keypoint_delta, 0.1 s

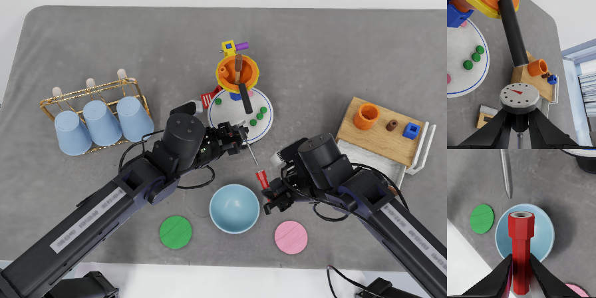R 74 787 220, -59 79 17, 72 42 55, 13. L 17 712 320, 67 50 54, 66 -74 -13, 14. Camera 976, -2 93 37, 100 2 0

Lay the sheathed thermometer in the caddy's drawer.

R506497502499498502478487490 L501503500492508500511488496
